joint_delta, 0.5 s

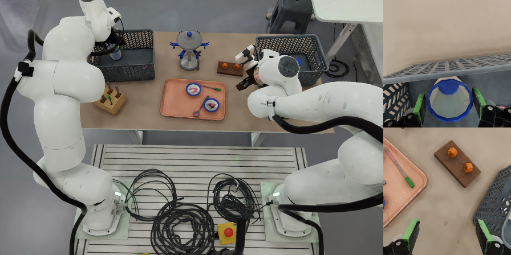R joints 18 -16 5 -157 1 171 -15, 479 -219 117, 49 18 -85, 58 -80 17, 81. L joints -16 24 19 -102 -8 135 3, 695 416 70, 17 1 -98, 7 -100 0, 71. Camera -226 25 1047, 45 0 -89, 1 -100 1

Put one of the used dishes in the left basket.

L499498502502502495494510
